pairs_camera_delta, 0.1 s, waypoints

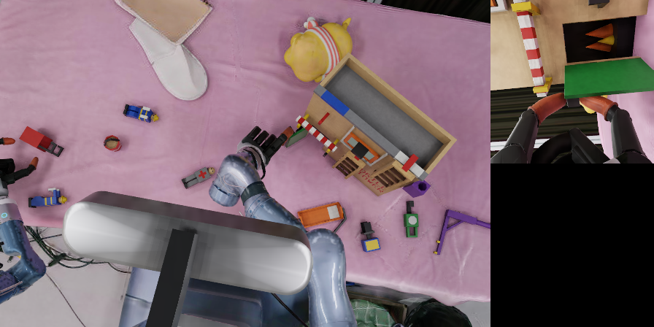R 105 -75 1043, 68 -71 15, -8 13 99, 14, tips 28 107 108, 23 120 137, 4 69 73, -14 77 67, -32 79 67. L -539 -28 1090, 48 -61 63, -80 -60 2, 62, tips -17 83 130, -4 137 152, 7 71 81, 25 77 72, 45 80 77. Camera 1111, 0 -18 -98

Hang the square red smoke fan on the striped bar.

R: position x=-3 y=-2 z=+0 rotation rx=+0.3 ry=-0.4 rz=-0.8 grip=-5 thumb thumb_x=+0 thumb_y=+0 thumb_z=+0 index index_x=+0 index_y=-1 index_z=+0 little little_x=+0 little_y=+0 little_z=+0 | L: position x=+6 y=-7 z=+7 rotation rx=+0.0 ry=-0.1 rz=+0.1 grip=+6 thumb thumb_x=+0 thumb_y=+0 thumb_z=+0 index index_x=+0 index_y=-1 index_z=+0 ring ring_x=+0 ring_y=+0 ring_z=+0
